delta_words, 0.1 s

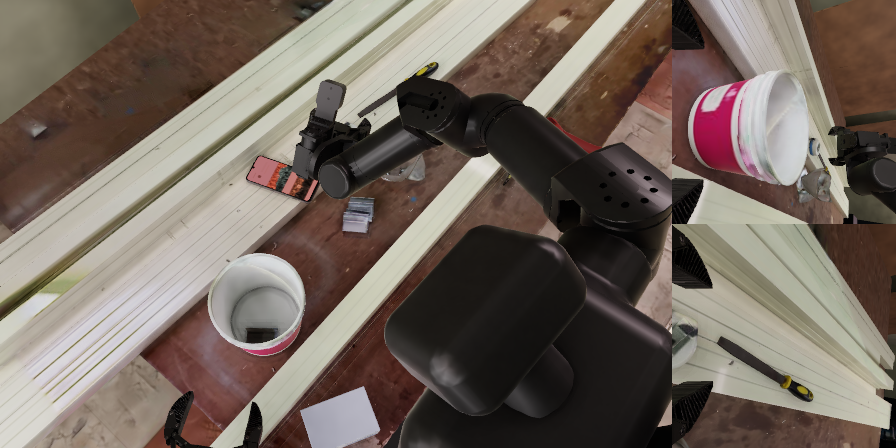R 24 1020 762, 31 56 77, 93 0 -37, 82. L -199 1007 149, 13 32 94, 99 5 -15, 105. Camera 1140, 0 90 43, 100 0 0

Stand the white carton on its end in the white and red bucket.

R right 0 open 1 L right 26 down 4 near 12 tipnear 1 cw 9
